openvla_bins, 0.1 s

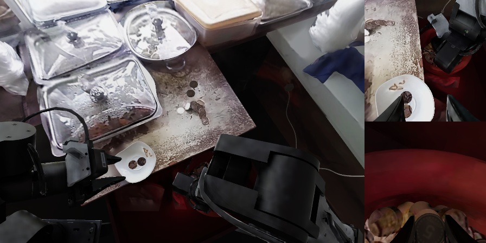R 143 175 685, 41 -14 90, 81 51 -29, 27. L -139 101 423, 77 0 63, 33 86 -40, 40. Camera 566, -1 -42 -91

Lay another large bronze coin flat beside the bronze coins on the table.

125 125 114 129 128 128 58 128 128 128 128 128 128 104
